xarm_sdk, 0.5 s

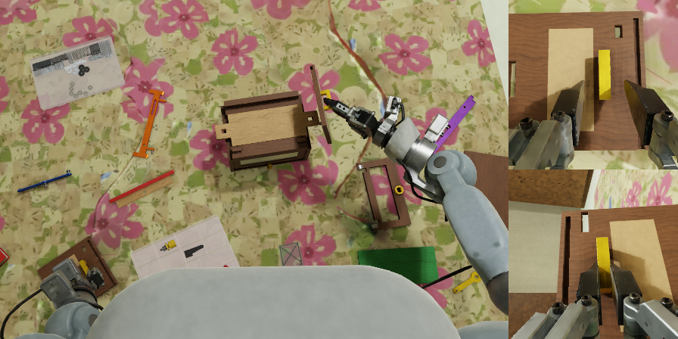R 504 -164 226, 61 78 -17, 3 -24 -97, 10. L 157 402 46, 38 26 -89, 56 -83 0, 34. Camera 97 6 1200, 26 0 -97, -2 -100 0
right.set_servo_cartesian([504.3, -163.7, 225.6, -99.8, -9.8, -36.3])
right.set_gripper_position(83)
left.set_servo_cartesian([157.1, 402.2, 45.8, -179.8, -27.3, 34.0])
left.set_gripper_position(287)

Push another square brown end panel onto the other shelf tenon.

right.set_gripper_position(0)
left.set_servo_cartesian([163.8, 406.5, 30.6, -180.0, -27.2, 34.0])
left.set_gripper_position(282)
